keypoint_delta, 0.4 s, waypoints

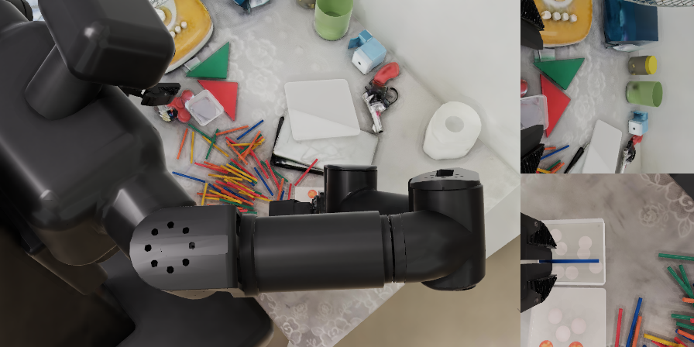R 142 1271 338, 0 100 0, 2 0 100, 4. L -183 1170 678, 69 58 43, 54 -3 -84, 82. Camera 1307, 0 93 36, 100 0 0

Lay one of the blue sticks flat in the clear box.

R500511502499501503499501495
